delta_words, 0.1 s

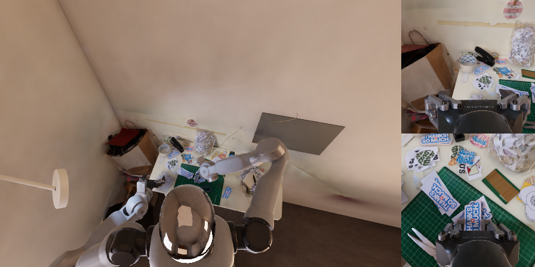R -6 1311 573, -15 94 31, 91 1 42, 36. L -265 1183 526, 10 58 80, 99 -2 -12, 102. Camera 1333, 0 82 57, 100 0 0

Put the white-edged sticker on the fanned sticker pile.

R down 1 away 1 tipaway 0 open 13
